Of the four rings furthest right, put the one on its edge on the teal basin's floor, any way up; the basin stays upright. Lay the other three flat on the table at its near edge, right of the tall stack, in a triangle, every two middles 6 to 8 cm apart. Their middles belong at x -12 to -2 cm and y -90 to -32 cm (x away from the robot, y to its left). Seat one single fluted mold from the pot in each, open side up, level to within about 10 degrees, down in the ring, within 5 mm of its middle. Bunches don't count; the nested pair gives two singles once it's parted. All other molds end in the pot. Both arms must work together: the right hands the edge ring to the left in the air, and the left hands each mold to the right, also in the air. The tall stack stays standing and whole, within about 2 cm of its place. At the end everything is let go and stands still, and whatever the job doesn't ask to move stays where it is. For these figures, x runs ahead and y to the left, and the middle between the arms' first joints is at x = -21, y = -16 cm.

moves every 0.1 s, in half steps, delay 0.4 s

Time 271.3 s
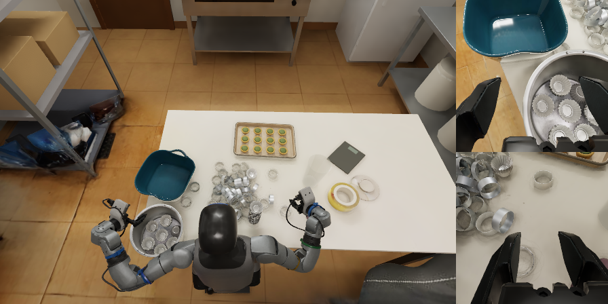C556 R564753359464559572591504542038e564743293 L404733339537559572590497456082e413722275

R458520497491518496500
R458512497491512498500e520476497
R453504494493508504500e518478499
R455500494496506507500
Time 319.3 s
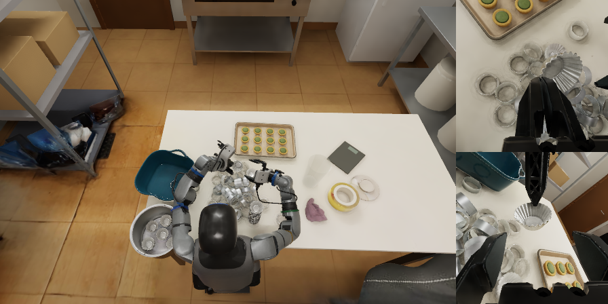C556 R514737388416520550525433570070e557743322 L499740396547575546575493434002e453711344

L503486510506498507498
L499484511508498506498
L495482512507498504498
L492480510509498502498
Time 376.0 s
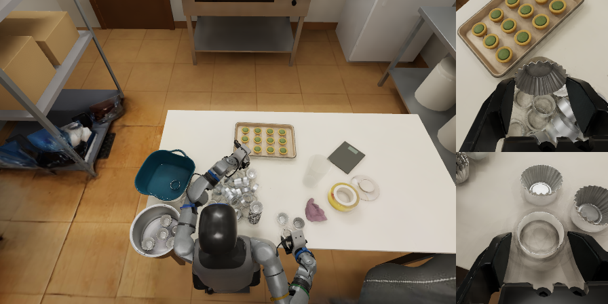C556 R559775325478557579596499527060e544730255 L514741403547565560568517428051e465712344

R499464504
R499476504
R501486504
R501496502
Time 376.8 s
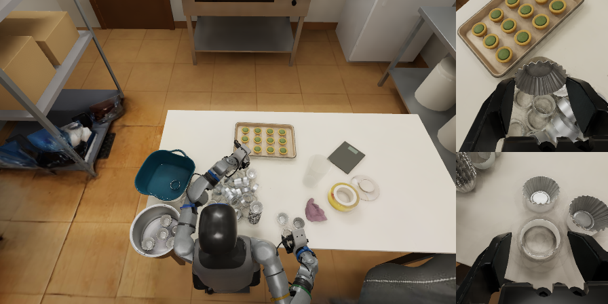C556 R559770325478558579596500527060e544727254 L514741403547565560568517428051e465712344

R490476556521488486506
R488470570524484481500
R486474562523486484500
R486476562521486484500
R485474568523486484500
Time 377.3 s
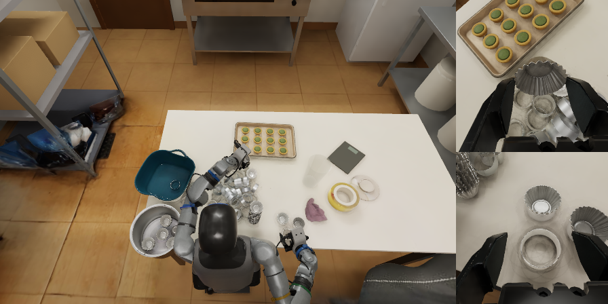C556 R558768328476555580595498530069e545728255 L514741403547565560568517428051e465712344

R485472566523484484500
R484476564521486486500
R483476569523486486500
R483476567521486484500
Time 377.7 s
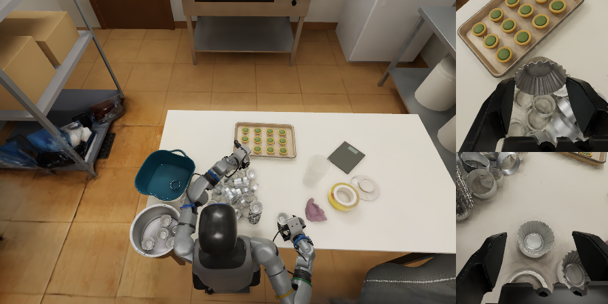C556 R555763341474545585591483537070e550733260 L514741403547565560568517428051e465712344

R483476567521486484500
R481476569523486484500
R481478569523486484500
R477478570523486484500
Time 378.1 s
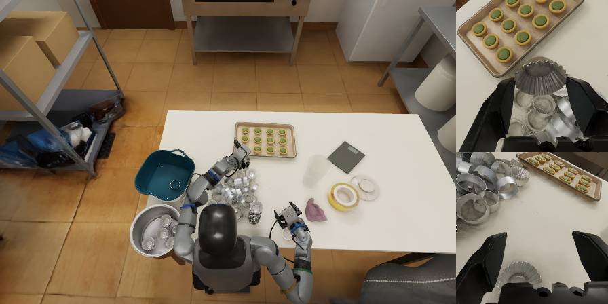C556 R552758353468534588585469542070e555739268 L514741403547565560568517428051e465712344

R474478571523486484500
R475478569523486484500
R468478567523486484500
R462476566524484481500e496520571
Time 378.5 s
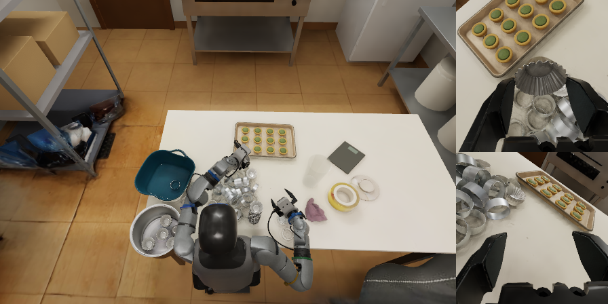C556 R548753366463525589578456545070e559743279 L514741403547565560568517428051e465712344

R462478558522486482500
R454478552524486481500
R445476548526484481500
R445472544524486483500
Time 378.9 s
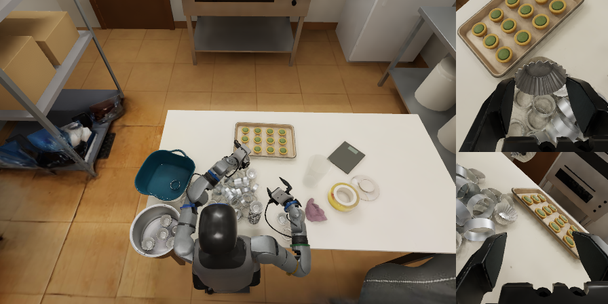C556 R543749378457516589569443544070e561746291 L514741403547565560568517428051e465712344

R443476534523486484500
R445476527521488486500
R446474523521490486500
R455476518518492489500
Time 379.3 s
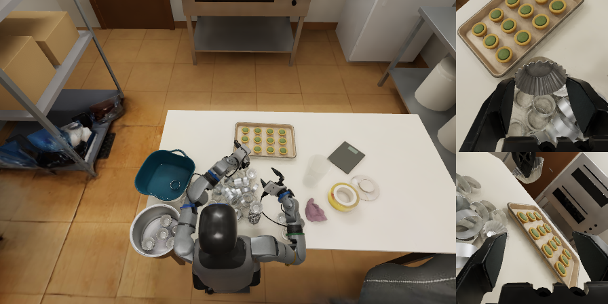C556 R535745387451509587559430541070e559749302 L514741403547565560568517428051e465712344

R462478514516492491500
R468478511514494492500
R472478510513494494500
R473478507511494495500
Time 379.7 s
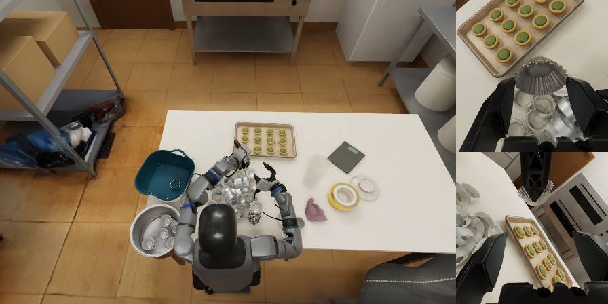C556 R527743391446504584551422537070e558750308 L514741403547565560568517428051e465712344

R475476507511494495500
R475478507511496495500
R475478509512496497500
R477478506510496497500
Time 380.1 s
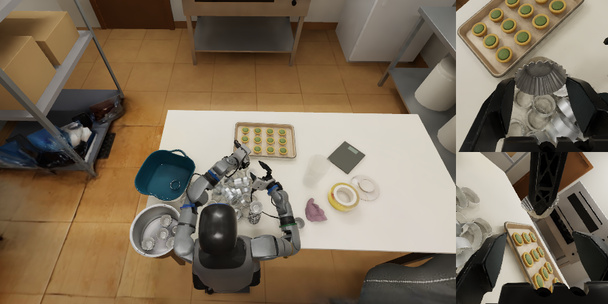C556 R523742393444502583547418534070e556750310 L514741403547565560568517428051e465712344

R485480504508496498500
R489482505508498498500
R491480505508498500500
R491480505508498500500
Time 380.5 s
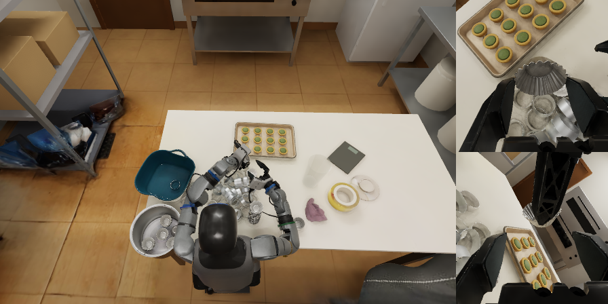C556 R520741393443501582545417532070e556750312 L514741403547565560568517428051e465712344

R490480503506496500500
R490480503506496498500
R494486502
R496494501
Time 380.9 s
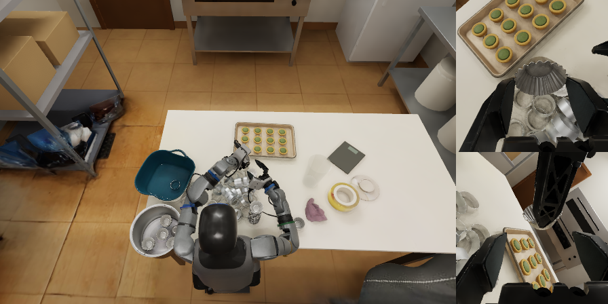C556 R519741394443501582544416532070e555750312 L514741403547565560568517428051e465712344

R498496501
hold
hold
hold
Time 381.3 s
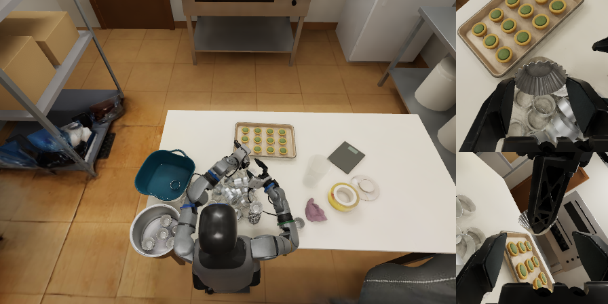C556 R519739394442499581544415530070e555750313 L514741403547565560568517428051e465712344

R494500508502502499500
R488500516503502497500
R484502525505504495500
R484504527504504493500
R485506523503504495500
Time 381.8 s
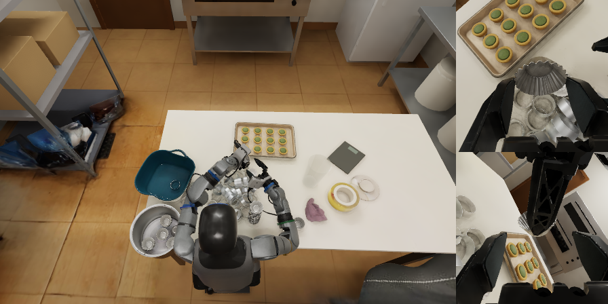C556 R518739394441499581543415530070e555750314 L514741403547565560568517428051e465712344

R489506520503504495500
R492506515
R492504515501504496500
R492502515501502498500
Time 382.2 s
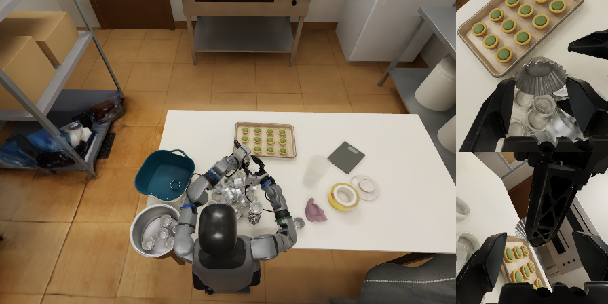C556 R515738398442498581541413527070e553749317 L514741403547565560568517428051e465712344

R492502515503502497500
R493502512
R493500506501502498470
R497500503502502499470
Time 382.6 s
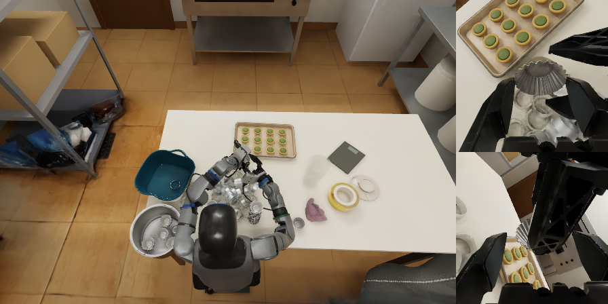C556 R513739400442498582539412526070e552749319 L514741403547565560568517428051e465712344

R498498501502500499483
R498498501502500499490
R498498501502500499490
R498498501502500499490
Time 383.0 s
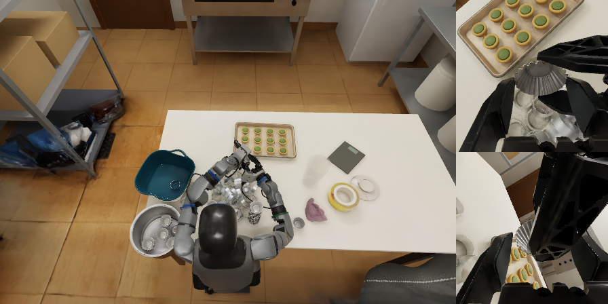C556 R512739402443499582538411525054e551749321 L514741403547565560568517428051e465712344

hold
hold
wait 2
L502500499500500500514
L502500499500500500508
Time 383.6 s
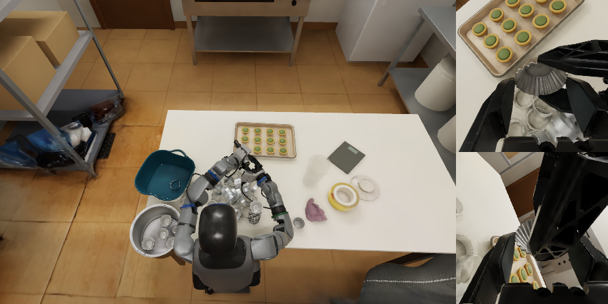C556 R512739402443498582538411524051e551749321 L513741403547565560568517429051e465712344

hold
hold
hold
hold
hold
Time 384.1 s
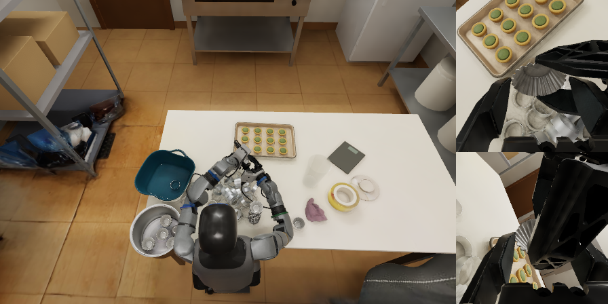C556 R512739402443498582538411524051e551749321 L514741403547565560568517428060e465712344

hold
R507506504 L497498497
R515510508498500501490 L492494492
R540514495494504510490 L493494488
R561514481488506518490 L493498488
R556506479490506517490 L495502489
R550498470493504519490 L494502491
R553502459491504521490 L494502491
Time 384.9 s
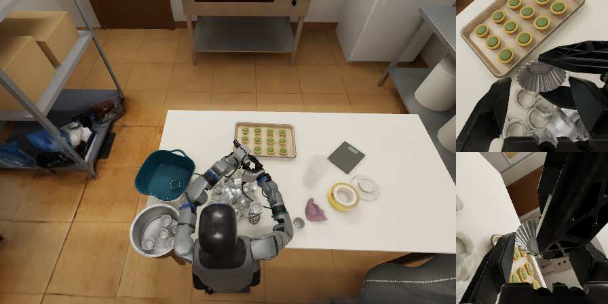C556 R514741403443499582538411525051e551749321 L513739403547564561568518429060e464712344

R564506452488506524490 L494500493
R543494466493504519490 L497502495
R542496464493504519490 L497502495
R548502454491506521490 L497502495
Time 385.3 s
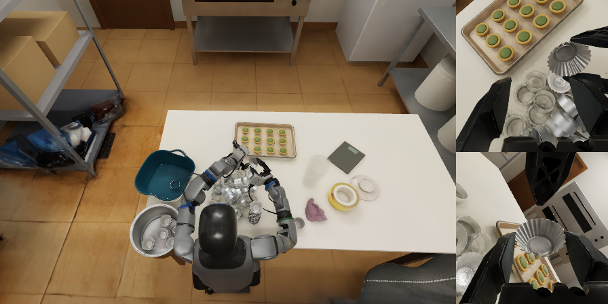C556 R524744399447500585548418530051e554750315 L512739401547564561568518429060e462712344

R557510443488508524490 L494502493
R537498461494506516490 L497504495
R534498458492506517490 L494502493
R538506448488506518490 L494502493
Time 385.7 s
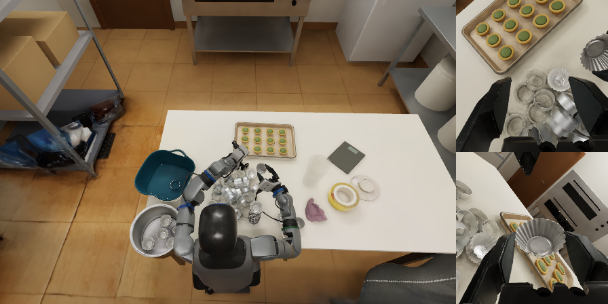C556 R533746391451500587559427534051e557750306 L511738400547564561568518429060e461712344

R547514436485510523490 L495500491
R532504456492506515490 L496500493
R526502452492506517490 L497502495
R528508441490508517490 L497504497
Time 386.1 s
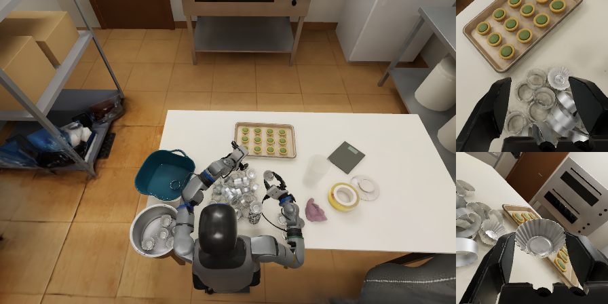C556 R540749383455501589569437535051e558750297 L511738400546564561568518429060e460713345

R534514427487510522490 L498504499
R522504451493506514490 L498504499
R518504450492506517490
R516510438488508518490
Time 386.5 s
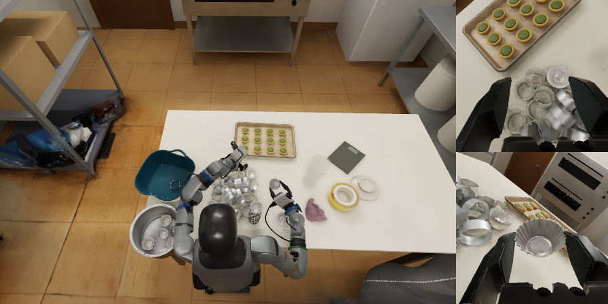C556 R547752374460504592577448536051e558749287 L510737399547564561568518429060e459713345

R522516422485510523490
R514506444492506515490e475488455
R512506445492506515490e472486458
R511512435488508516490
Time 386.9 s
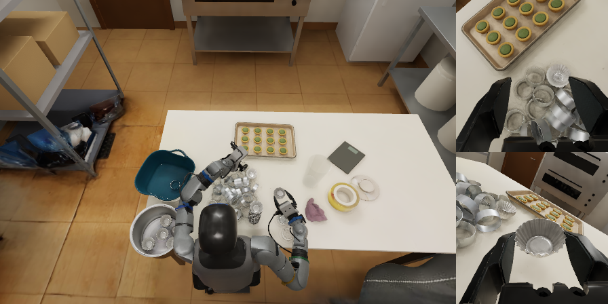C556 R551754363465506593584459535051e556747277 L510738399547565560568517429060e458713345

R516520419483510521490
R509508442490506515490
R510510444490506515490
R511514439490508515490
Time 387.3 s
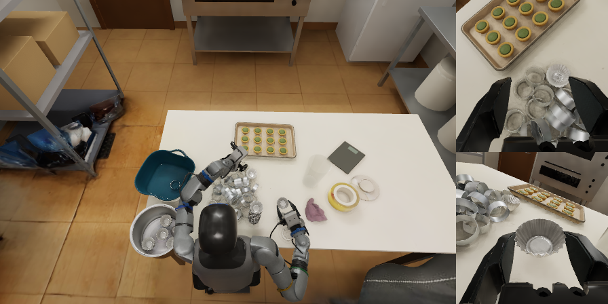C556 R553756354468508594589469533051e552744269 L510738399547565560568517429060e458713345

R514516436488508516490
R514514444489508513490
R512512453490506511490
R510512460490506509490
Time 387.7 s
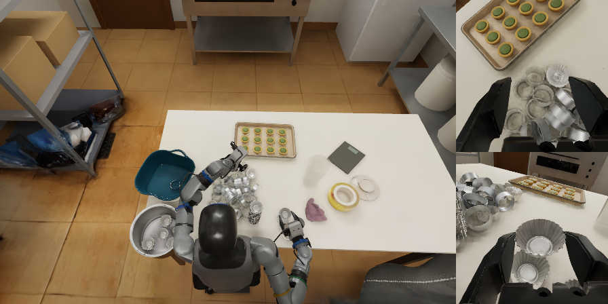C556 R555759342472513595594483530051e547740261 L510738399547565560568517429060e458713345

R509512464491506506490
R508510469491506506490
R509508473493504506490
R507508473493504504490
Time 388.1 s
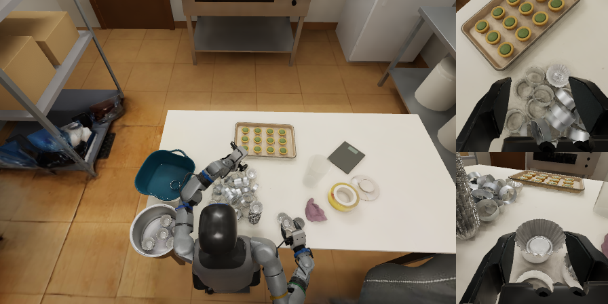C556 R557761334474515595596492527051e543737258 L510738399547565560568517429060e458713345

R508508475493504504490
R508508475493504504490
R508508475493504504490
R506508478492504502490
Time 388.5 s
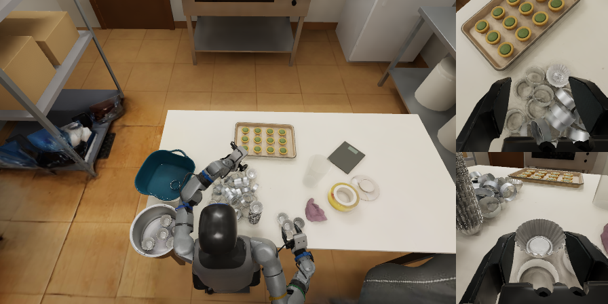C556 R557762331475516596597496526051e542736256 L510738399547565560568517429060e458713345

R505506480494504502490
R506506484
R504506484
R505506486
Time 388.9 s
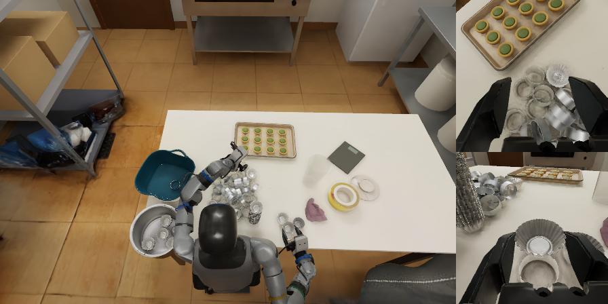C556 R558763329475516596597499525051e541735256 L510738399547565560568517429060e458713345

R503504487
R504502491
R502502493
hold
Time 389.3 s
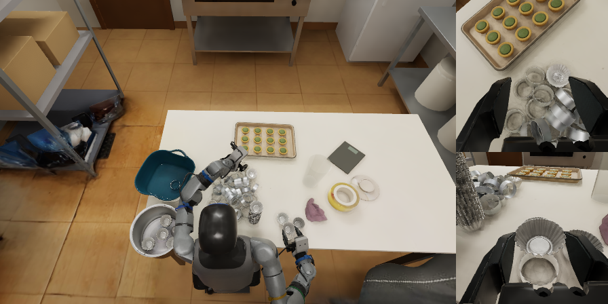C556 R558763329476517596597499524051e541735256 L510738399547565560568517429060e458713345

hold
hold
hold
hold
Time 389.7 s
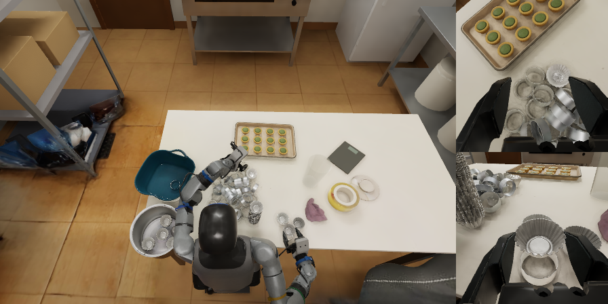C556 R558763327477518596597500524051e541734255 L510738399547565560568517429060e458713345

R500512500
R501522498
R499538496499498502490
R498548494
R499542496
R499530496496500501490
R497516497
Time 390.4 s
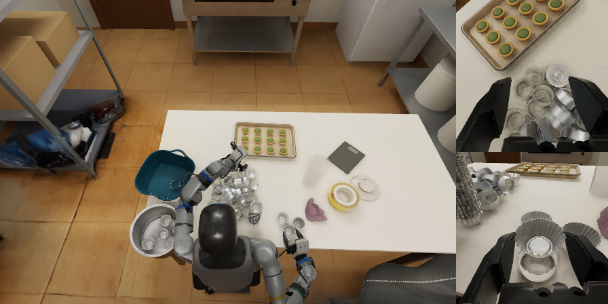C556 R559765327477518596597500523051e541736256 L510738399547565560568517429060e458713345

R496508499
R496500501
R496496501
R496496501498498501514
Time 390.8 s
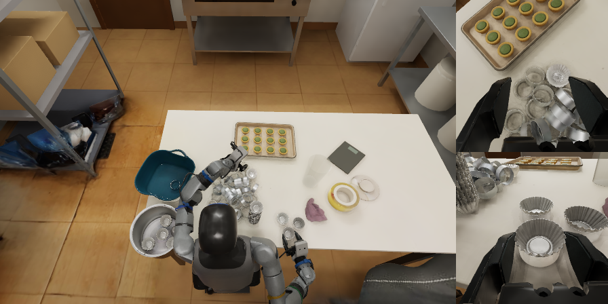C556 R559771326477519595597501523051e541739258 L510738399547565560568517429060e458713345

R497496503500498500512
R497498503501498502508
hold
hold
